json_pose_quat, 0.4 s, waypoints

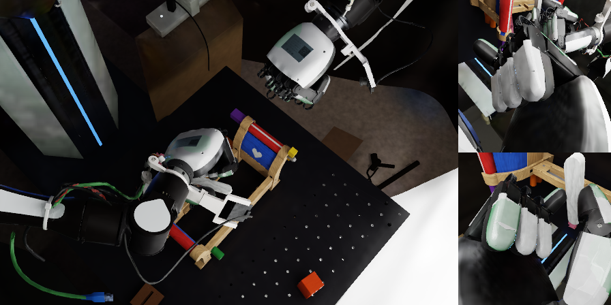R 416 0 95, -13 2 -99, 44 -90 -7, 14, tips 38 93 69, 39 54 71, 24 75 5, 40 72 -8, 55 70 -19. L 424 216 164, -21 4 -98, -16 -99 -1, 25, tips 17 -98 81, 18 -47 82, 14 -73 18, 31 -73 7, 48 -74 -3. Camera 647 -201 913, -28 30 -91, 73 68 0
{"right": {"position": [0.416, 0.000, 0.095], "rotation": [0.024, -0.972, -0.227, 0.059], "gripper": 0.014, "thumb": [0.038, 0.093, 0.069], "index": [0.039, 0.054, 0.071], "middle": [0.024, 0.075, 0.005], "ring": [0.040, 0.072, -0.008], "little": [0.055, 0.070, -0.019]}, "left": {"position": [0.424, 0.216, 0.164], "rotation": [0.011, -0.991, 0.080, 0.106], "gripper": 0.025, "thumb": [0.017, -0.098, 0.081], "index": [0.018, -0.047, 0.082], "middle": [0.014, -0.073, 0.018], "ring": [0.031, -0.073, 0.007], "little": [0.048, -0.074, -0.003]}}

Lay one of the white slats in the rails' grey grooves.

{"right": {"position": [0.436, 0.040, 0.096], "rotation": [-0.012, -0.952, -0.300, 0.065], "gripper": 0.000, "middle": [0.023, 0.075, 0.004], "little": [0.055, 0.070, -0.020]}, "left": {"position": [0.424, 0.215, 0.164], "gripper": 0.031}}
